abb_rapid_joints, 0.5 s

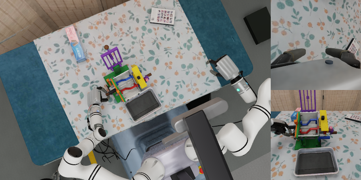R joints 22 -65 -26 -91 -81 107 2, 310 -375 200, 39 43 -81, 86 15 49, 39, tips -11 67 131, -10 128 138, -17 87 81, -34 86 77, -53 91 74. L joints -58 -77 -3 -93 22 41 4, 429 162 64, -14 -66 -73, 96 11 -28, 15, tips -5 75 132, -3 115 139, 7 85 85, 25 87 81, 44 93 78. Camera 255 77 1385, 10 -5 -99, -44 -90 0
T_ROB_R: MoveAbsJ [21.8,-65.2,-26.4,-91.3,-80.7,107.0,2.1], vmax, fine, tool0;
T_ROB_R: g_MoveTo 38.5;
T_ROB_R: Set_thumb [-10.7,67.0,130.8];
T_ROB_R: Set_index [-9.9,128.0,138.0];
T_ROB_R: Set_middle [-16.5,86.5,81.5];
T_ROB_R: Set_ring [-34.4,86.2,76.8];
T_ROB_R: Set_little [-53.4,91.1,73.5];
T_ROB_L: MoveAbsJ [-58.0,-77.5,-2.9,-92.8,22.0,40.9,4.1], vmax, fine, tool0;
T_ROB_L: g_MoveTo 14.6;
T_ROB_L: Set_thumb [-5.4,75.1,132.3];
T_ROB_L: Set_index [-3.5,115.4,139.0];
T_ROB_L: Set_middle [7.2,85.4,85.1];
T_ROB_L: Set_ring [25.1,86.7,80.8];
T_ROB_L: Set_little [43.7,92.7,78.2];

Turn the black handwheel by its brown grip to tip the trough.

T_ROB_R: g_MoveTo 45.5;
T_ROB_R: Set_thumb [-10.7,67.4,130.7];
T_ROB_R: Set_index [-9.8,127.5,137.9];
T_ROB_R: Set_middle [-16.6,86.5,81.6];
T_ROB_L: MoveAbsJ [-58.3,-78.9,-3.8,-88.1,22.4,38.8,3.0], vmax, fine, tool0;
T_ROB_L: g_MoveTo 0.0;
T_ROB_L: Set_index [-3.5,115.0,138.8];
T_ROB_L: Set_middle [7.2,85.4,85.2];
T_ROB_L: Set_little [43.6,92.7,78.1];
